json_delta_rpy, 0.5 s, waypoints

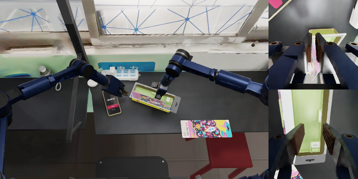R 508 -143 110, 17 6 -98, 93 -33 14, 33. L 521 40 84, 9 -50 -86, 94 -25 24, 6. Camera -18 16 1183, 46 -2 -89, -2 -100 2

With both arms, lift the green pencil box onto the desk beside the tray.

{"right": {"position": {"x": 9.9, "y": -37.9, "z": -35.9}, "rotation": {"roll": 1.5, "pitch": 0.4, "yaw": 0.0}, "grip": 0.18}, "left": {"position": {"x": 30.4, "y": -9.5, "z": 9.3}, "rotation": {"roll": -1.3, "pitch": 6.5, "yaw": 8.3}, "grip": 0.16}}
